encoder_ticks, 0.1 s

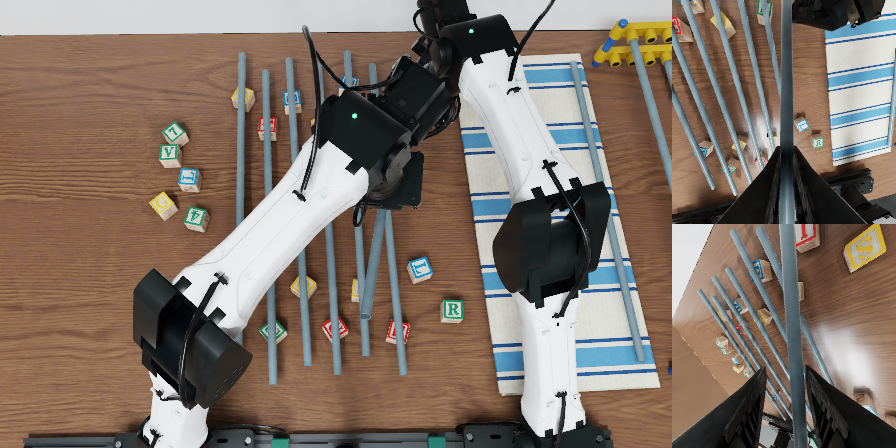R joints 15 137 133 -71 -23 42, 491 -59 151, 15 42 -89, -37 -81 -45, 40. L joints -42 115 117 -77 -1 -34, 329 -36 219, 19 -16 -97, -14 -98 13, 12. Camera 17 31 925, 35 0 -94, -1 -100 0
2222,3608,3562,1246,1790,2521,40,1566,3358,3379,1169,2041,1660,12

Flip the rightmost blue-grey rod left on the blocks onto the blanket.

2205,3557,3560,1213,1803,2414,41,1573,3337,3340,1192,2034,1693,0
